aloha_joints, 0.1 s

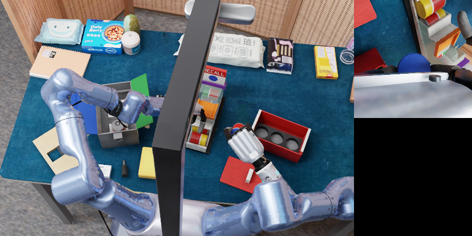R joints 20 -90 3 -83 -119 84 -47, 338 -150 162, 62 26 -73, 32 77 55, 46, tips -23 72 136, -29 136 135, -29 83 76, -47 87 73, -63 88 64. L joints -75 -69 -27 -107 -37 24 82, 328 -2 152, -65 -36 -67, 71 -59 -38, 58, tips 33 71 137, 38 147 134, 36 85 76, 53 87 71, 71 91 66. Camera -339 -48 1463, 48 7 -87, 15 -99 0
[-1.312, -1.201, -0.469, -1.865, -0.652, 0.417, 1.429, 0.59, 0.033, 0.071, 0.137, 0.038, 0.147, 0.134, 0.036, 0.085, 0.076, 0.053, 0.087, 0.071, 0.071, 0.091, 0.066, 0.346, -1.575, 0.059, -1.451, -2.083, 1.474, -0.827, 0.47, -0.023, 0.072, 0.136, -0.029, 0.136, 0.135, -0.029, 0.083, 0.076, -0.047, 0.087, 0.073, -0.063, 0.088, 0.064]

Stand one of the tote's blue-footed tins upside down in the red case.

[-1.312, -1.201, -0.469, -1.865, -0.652, 0.417, 1.429, 0.66, 0.033, 0.071, 0.137, 0.038, 0.147, 0.134, 0.036, 0.085, 0.076, 0.053, 0.087, 0.071, 0.071, 0.091, 0.066, 0.333, -1.532, 0.085, -1.544, -1.961, 1.418, -0.760, 0.21, -0.023, 0.072, 0.136, -0.029, 0.136, 0.135, -0.029, 0.083, 0.076, -0.047, 0.087, 0.073, -0.063, 0.088, 0.064]
